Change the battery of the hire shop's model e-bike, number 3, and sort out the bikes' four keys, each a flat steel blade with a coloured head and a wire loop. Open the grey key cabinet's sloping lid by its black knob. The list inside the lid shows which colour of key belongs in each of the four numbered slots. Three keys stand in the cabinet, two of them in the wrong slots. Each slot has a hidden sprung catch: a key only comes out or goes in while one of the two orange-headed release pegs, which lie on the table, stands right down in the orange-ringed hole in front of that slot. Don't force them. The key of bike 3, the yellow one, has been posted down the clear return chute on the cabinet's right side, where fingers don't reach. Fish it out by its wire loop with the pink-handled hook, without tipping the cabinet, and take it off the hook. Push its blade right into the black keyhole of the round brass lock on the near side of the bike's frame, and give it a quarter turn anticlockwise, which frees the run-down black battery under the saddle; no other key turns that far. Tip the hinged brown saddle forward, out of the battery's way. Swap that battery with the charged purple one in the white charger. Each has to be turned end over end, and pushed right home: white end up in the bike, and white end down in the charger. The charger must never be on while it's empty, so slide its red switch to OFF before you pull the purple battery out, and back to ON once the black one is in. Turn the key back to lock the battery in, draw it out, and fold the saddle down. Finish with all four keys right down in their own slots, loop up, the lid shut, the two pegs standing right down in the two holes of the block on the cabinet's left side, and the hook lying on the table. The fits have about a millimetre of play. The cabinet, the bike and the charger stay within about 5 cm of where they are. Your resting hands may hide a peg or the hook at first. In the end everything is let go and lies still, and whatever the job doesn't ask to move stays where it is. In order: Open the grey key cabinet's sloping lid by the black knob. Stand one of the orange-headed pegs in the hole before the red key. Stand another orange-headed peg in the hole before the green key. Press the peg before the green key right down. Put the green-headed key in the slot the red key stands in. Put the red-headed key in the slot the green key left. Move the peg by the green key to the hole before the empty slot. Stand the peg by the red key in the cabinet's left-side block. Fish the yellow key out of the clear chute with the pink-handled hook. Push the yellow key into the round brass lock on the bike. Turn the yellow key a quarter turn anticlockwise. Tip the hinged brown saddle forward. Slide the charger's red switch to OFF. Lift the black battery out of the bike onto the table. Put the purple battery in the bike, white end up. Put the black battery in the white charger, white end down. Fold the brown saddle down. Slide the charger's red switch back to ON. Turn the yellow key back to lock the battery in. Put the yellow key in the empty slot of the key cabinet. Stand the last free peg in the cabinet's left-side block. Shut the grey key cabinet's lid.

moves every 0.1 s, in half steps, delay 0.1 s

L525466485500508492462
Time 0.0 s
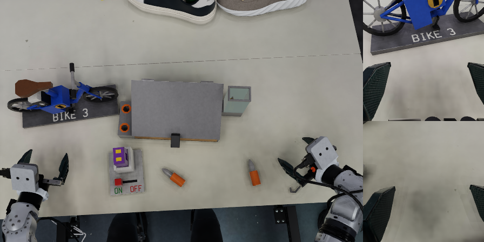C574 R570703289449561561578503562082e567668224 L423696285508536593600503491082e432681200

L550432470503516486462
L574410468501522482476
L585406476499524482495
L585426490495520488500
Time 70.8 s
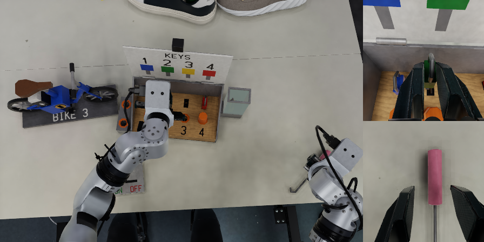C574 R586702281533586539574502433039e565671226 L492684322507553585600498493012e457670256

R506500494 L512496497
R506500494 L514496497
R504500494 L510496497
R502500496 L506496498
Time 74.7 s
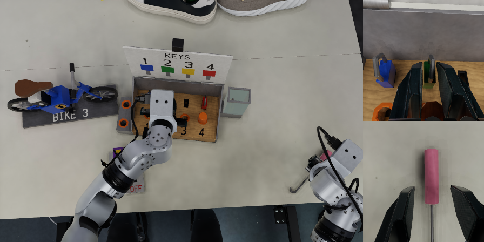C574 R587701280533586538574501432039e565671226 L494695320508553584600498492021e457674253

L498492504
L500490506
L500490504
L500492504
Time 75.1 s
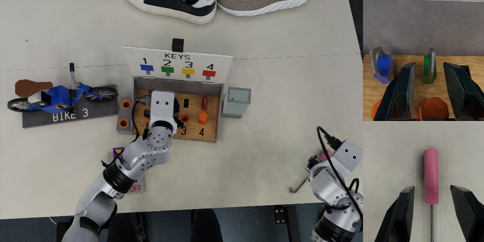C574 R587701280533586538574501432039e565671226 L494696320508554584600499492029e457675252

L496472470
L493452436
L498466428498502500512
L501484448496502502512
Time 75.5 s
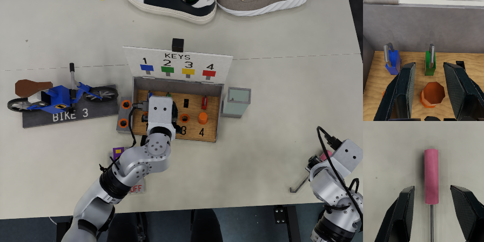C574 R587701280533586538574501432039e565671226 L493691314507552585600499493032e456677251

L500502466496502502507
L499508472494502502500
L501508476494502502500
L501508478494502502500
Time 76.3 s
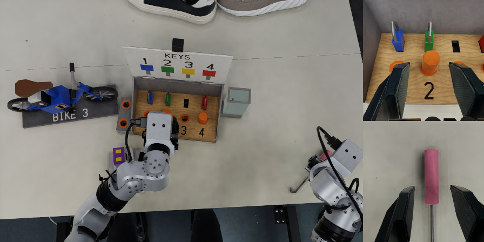C574 R587701280533586538574501432039e565671226 L492690306506555584600501493041e455680247

L505508490e510506493
L504508492e510506493
L502504496
L498504500
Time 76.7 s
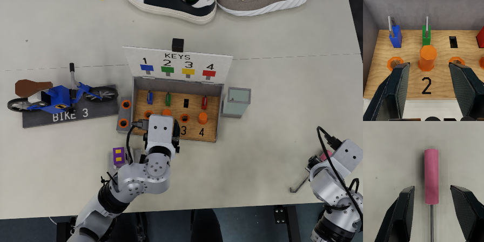C574 R587701280533586538574501432039e565671226 L492691305506555583600501492041e456681246

L500504498
L500504498
L500504498
L500504498
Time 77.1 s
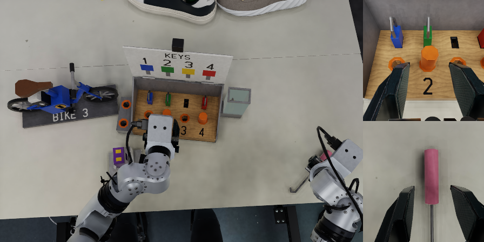C574 R587701280533586538574501432039e565671226 L492691305506555583600502492041e456681246

hold
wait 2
L501512514
L503522528
L502528538
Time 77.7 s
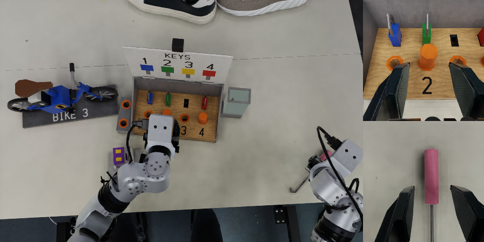C574 R587701280533586538574501432039e565671226 L493692305507556582600501491041e456681246

L502530540
L499520528
L497508514
L498498506502500502460
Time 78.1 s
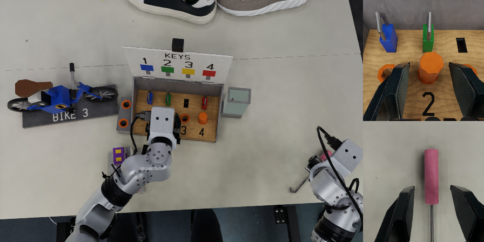C574 R587701280533586538574501432039e565671226 L493697311506557582600501492041e456679248

L500496504502500502460
L500496504502500502473
L500496504502500502480
L498496502502500500480
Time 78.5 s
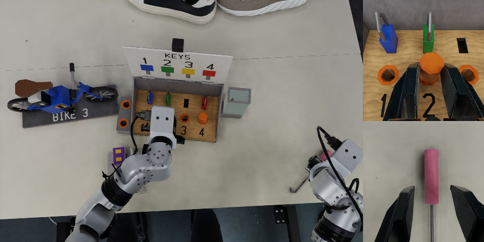C574 R587701280533586538574501432039e565671226 L493697311506557582600502492020e456679248

L498496502502500500480
L500488502
L500480502
L500472502
L500468502
L500458502
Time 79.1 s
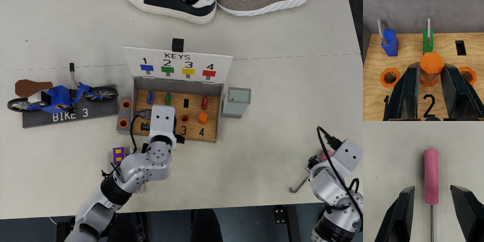C574 R587701280533586538574501432039e565671226 L493695311506557582600503491020e456678249

L500450500
L502448498
L504454496
L502470496
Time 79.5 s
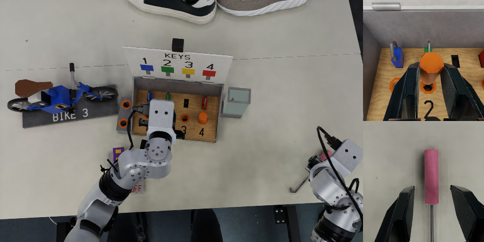C574 R587701280533586538574501432039e565671226 L493686312505555583600503492020e458676251

L500488496
L520500493498512500490
L536500492498522498490
L544500492498526500490
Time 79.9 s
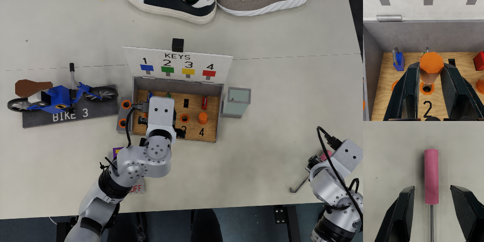C574 R587701280533586538574501432039e565671226 L494683312508555583599502489020e458675253

L530504492498520500490
L522508495498516502490
L522510495498514500490
L520510497498514502490
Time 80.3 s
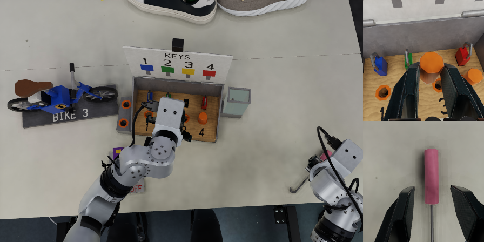C574 R587701280533586538574501432039e565671226 L500683310518555581597501477020e459674254

L518510499498512502490
L516508499498512502490
L516508499498510502490
L516508499498510500490
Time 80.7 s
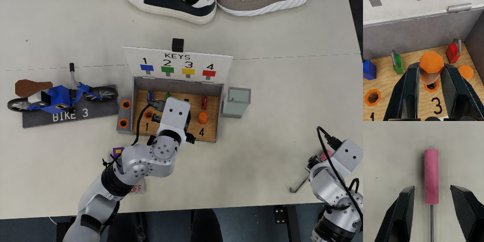C574 R587701280533586538574501432039e565671226 L503685310524556579595501470020e459673254

L508506500500506500490
L504504500
hold
hold
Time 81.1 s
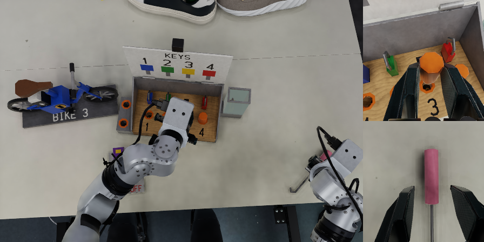C574 R587701280533586538574501432039e565671226 L505685310527556578594502466020e458672254

hold
hold
L496512496
L494522494504500498490
L496532494
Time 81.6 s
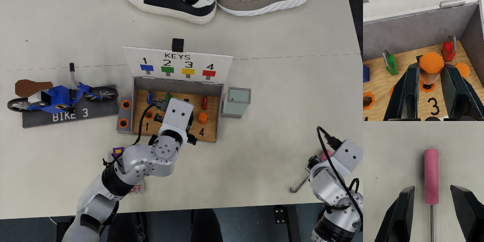C574 R587701280533586538574501432039e565671226 L504687310527556578594501467020e458673254

L500532498
L504526500
L502526502
L500524502
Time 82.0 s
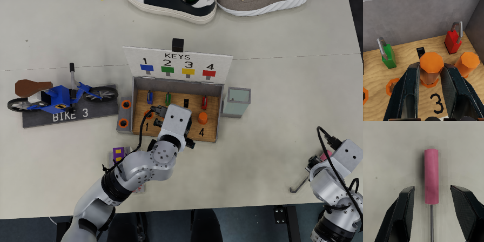C574 R587701280533586538574501432039e565671226 L504692309528554579594501466020e456676251

L500524500
L498524500
L498524500
L498524498
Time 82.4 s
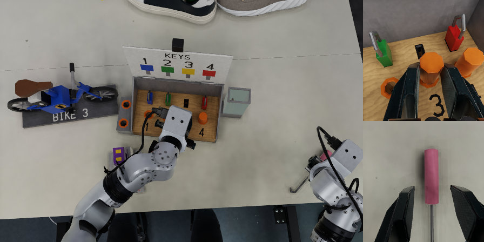C574 R587701280533586538574501432039e565671226 L505695310528554580594501466020e456677250

L496524500
L496516500
L498510498
L496510498
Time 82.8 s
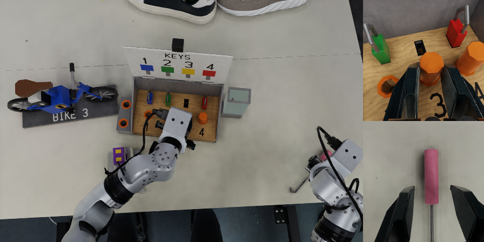C574 R587701280533586538574501432039e565671226 L505697310528553580594501466020e456677250

L496510498
L496510498
L496510498
L496510498
L496510498
L496510498
L496510498
L496510498
L496510498
L496510498
L496510498
L496508498
L496506498
L496506498496498502514
L496506498496500502507
L498506498498500500505
